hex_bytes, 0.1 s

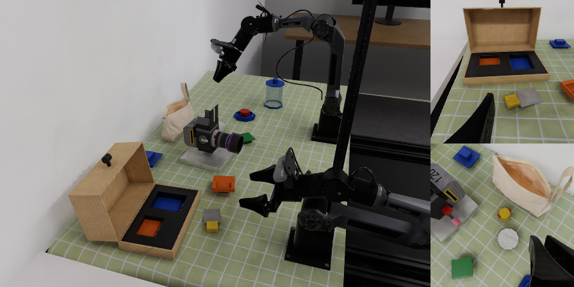R 6 539 1371, -53 83 -17, -28 2 96, 9. L 86 599 769, -92 23 32, 32 -4 95, 100. Camera 745, 0 52 86, 100 0 0

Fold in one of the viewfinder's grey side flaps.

87578084685881A782FFF800800800800800800000
